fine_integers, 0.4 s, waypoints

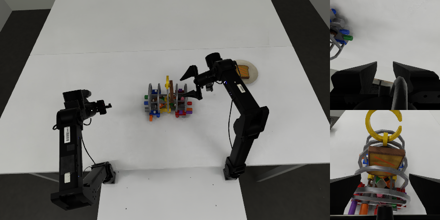R 363 -77 170, 2 84 -55, 100 3 7, 88. L 271 305 174, 64 -15 -75, -1 98 -20, 32. Camera -170 9 908, 49 0 -87, -3 -100 -2
36327,-7707,16991,-15814,-16937,-9310,8757,27067,30494,17401,-1052,24376,-2441,3206

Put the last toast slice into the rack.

35824,-7217,18451,-15230,-16534,-9554,8780,27042,30495,17382,-1048,24380,-2428,3260
